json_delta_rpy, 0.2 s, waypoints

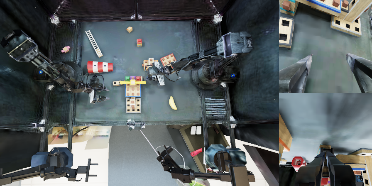R -31 -67 46, -13 70 -70, -98 -20 -1, 3. L -132 187 63, -10 -83 -55, -92 -13 37, 54. Camera -310 -5 1035, 19 -1 -98, -1 -100 1

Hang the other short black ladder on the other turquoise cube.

{"right": {"position": {"x": -0.8, "y": 0.0, "z": -2.2}, "rotation": {"roll": -0.4, "pitch": 0.2, "yaw": 0.0}, "grip": 0.03}, "left": {"position": {"x": 23.5, "y": 9.0, "z": -12.5}, "rotation": {"roll": -0.4, "pitch": -7.8, "yaw": 0.1}}}
